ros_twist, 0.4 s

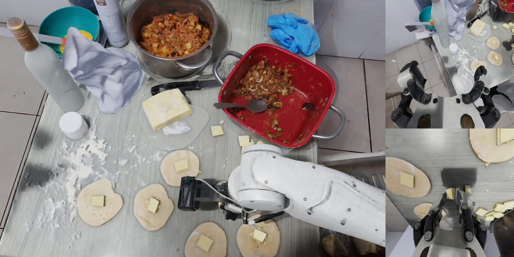R 346 -50 25, -1 19 -98, 100 1 -1, 29. L 355 440 260, 75 -31 -58, -40 -92 -3, 120. Camera 189 8 815, 39 5 -92, 12 -99 0

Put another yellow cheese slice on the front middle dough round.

right_twist: {linear: {x: -0.001, y: -0.002, z: -0.018}, angular: {x: -0.01, y: 0.00, z: 0.02}}
right_gripper: {position: 0.013}
left_twist: {linear: {x: 0.000, y: 0.000, z: 0.000}, angular: {x: 0.00, y: 0.00, z: 0.00}}
left_gripper: {position: 0.120}
